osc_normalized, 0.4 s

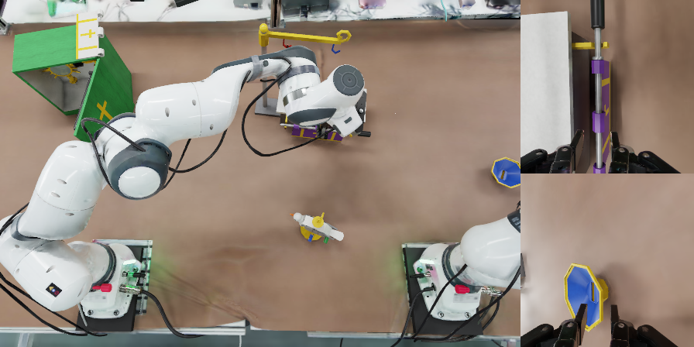R 264 -851 78, 33 63 -70, -32 -63 -71, 26. L 432 -146 144, 21 -1 -98, -97 14 -21, 31. Camera -38 26 1051, 32 2 -95, 0 -100 -2

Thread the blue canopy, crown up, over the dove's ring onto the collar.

[0.030, 0.068, -0.084, 0.000, 0.000, 0.000, 0.39, 0.000, 0.000, 0.000, 0.000, 0.000, 0.000, 0.28]
